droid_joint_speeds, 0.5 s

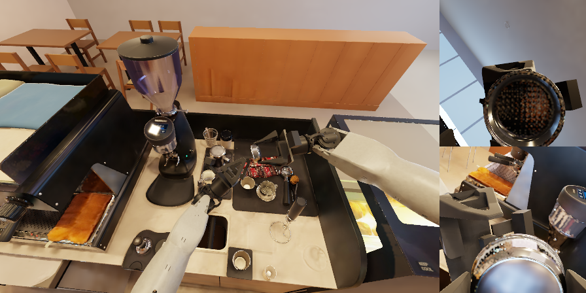R joints -45 -55 61 99 -41 20 53, 531 -66 372, -8 98 -18, 89 15 42, 61. L joints 0 15 -24 -96 86 20 45, 519 -22 339, 43 -68 59, -58 29 76, 87. Torso joints -41. Base. Camera 157 62 822, 67 0 -75, 0 -100 0

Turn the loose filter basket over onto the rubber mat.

[0.00, 0.00, 0.00, 0.00, 0.00, 0.00, 0.00, 0.47, 0.08, -0.08, -0.02, 0.00, 0.00, 0.00, -0.09, 0.05, 0.000, 0.000, 0.000, 0.000]
